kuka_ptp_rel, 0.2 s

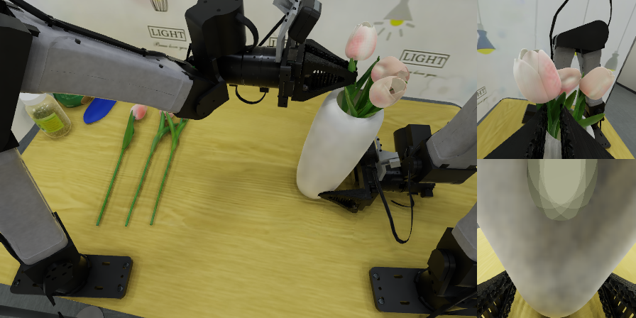R joints -2 113 22 15 -88 -76, 205 -147 40, 4 100 -6, 100 -4 0, 87. L joints -46 105 61 48 53 -11, 233 -130 272, -17 -98 6, -97 18 13, 16. Camera -90 -1 544, 55 5 -84, 5 -100 -3

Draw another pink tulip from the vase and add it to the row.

R: PTP_REL {A1 0.00, A2 0.19, A3 0.03, A4 -0.03, A5 0.00, A6 -0.19}
R: GRIP(80.8)
L: PTP_REL {A1 0.65, A2 -2.00, A3 3.10, A4 -4.86, A5 0.58, A6 -0.21}
L: GRIP(8.0)
